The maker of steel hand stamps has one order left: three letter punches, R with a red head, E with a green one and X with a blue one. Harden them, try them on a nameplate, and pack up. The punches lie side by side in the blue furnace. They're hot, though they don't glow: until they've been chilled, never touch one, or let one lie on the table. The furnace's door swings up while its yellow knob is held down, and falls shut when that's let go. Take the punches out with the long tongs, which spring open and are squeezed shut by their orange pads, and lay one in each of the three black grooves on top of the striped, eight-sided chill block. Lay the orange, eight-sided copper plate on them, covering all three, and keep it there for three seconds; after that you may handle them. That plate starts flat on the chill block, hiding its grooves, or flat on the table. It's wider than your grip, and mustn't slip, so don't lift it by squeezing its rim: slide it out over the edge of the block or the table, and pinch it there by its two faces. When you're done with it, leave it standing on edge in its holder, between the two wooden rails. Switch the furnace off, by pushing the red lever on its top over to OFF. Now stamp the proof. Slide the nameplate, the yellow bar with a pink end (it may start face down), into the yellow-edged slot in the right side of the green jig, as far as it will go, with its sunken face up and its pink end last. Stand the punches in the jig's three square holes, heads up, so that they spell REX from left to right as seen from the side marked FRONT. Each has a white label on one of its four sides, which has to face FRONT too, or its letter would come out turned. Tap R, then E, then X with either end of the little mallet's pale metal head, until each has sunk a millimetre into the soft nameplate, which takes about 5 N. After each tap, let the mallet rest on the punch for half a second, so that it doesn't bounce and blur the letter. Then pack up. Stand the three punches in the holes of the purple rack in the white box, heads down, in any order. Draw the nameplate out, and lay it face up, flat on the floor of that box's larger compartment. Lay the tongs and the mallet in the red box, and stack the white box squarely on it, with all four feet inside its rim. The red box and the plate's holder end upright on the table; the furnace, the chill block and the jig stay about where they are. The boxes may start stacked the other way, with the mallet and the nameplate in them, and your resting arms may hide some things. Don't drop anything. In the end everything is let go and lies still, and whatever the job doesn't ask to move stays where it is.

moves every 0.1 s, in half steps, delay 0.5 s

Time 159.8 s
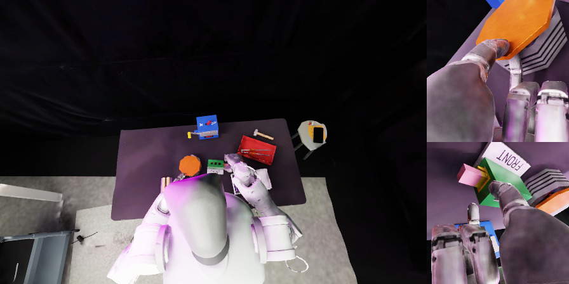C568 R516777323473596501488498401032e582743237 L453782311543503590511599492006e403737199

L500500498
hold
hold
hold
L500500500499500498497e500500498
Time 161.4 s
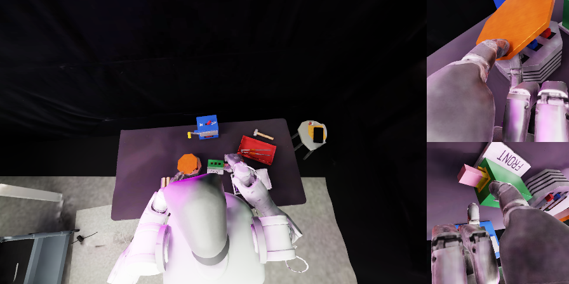C568 R516777323473596501488498401032e582743237 L453773311534498594542590487006e404736197

L461464507500480455497e516500485
L459466507503482460497e514500485
L462470505504482464497e511500488
L466476504503486472497e511500490
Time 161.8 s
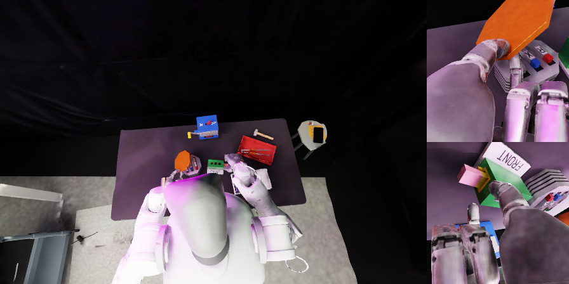C568 R516777323473596501488498401032e582743237 L449766313518493598573568492006e407736193

L473482502501490480497e508500494
L485488501501494488497e505500495
L494496501e502500499
hold
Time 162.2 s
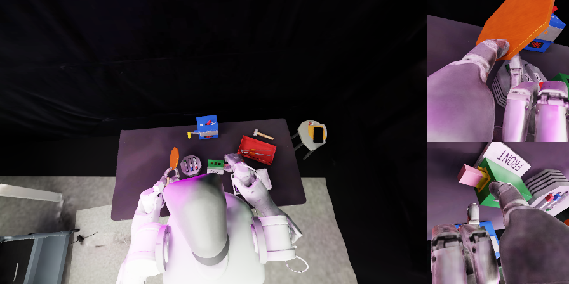C568 R516777323473596501488498401032e582743237 L441758315501489599591541504006e410736190

hold
hold
hold
L497502495499500498497e499498496
